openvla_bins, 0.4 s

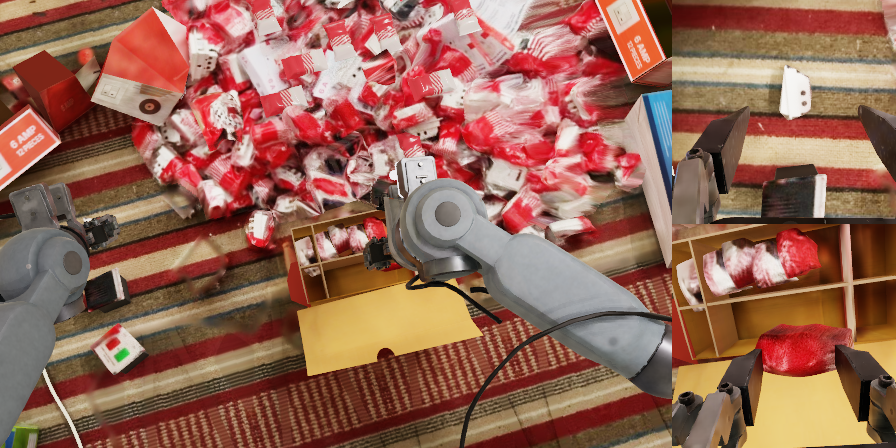R 75 53 1227, -13 19 97, 98 -10 15, 46. L -362 10 1256, -13 -14 98, 94 -32 8, 70. Camera 1328, 0 -26 -97

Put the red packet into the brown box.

100 137 149 128 122 116 0 128 128 128 128 128 128 176
